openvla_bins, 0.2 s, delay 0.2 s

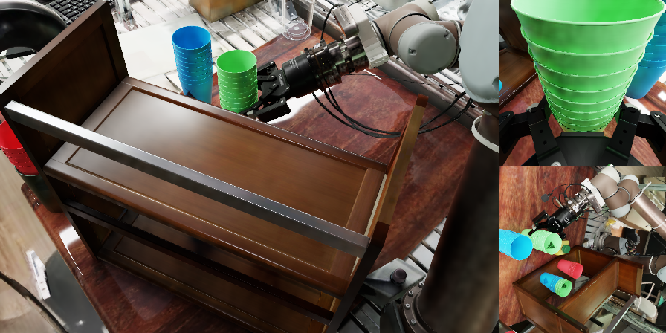R -26 -122 886, -90 38 24, -13 -73 67, 74. Camera 723, 1 -60 -80

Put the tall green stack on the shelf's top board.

128 124 123 128 128 128 97
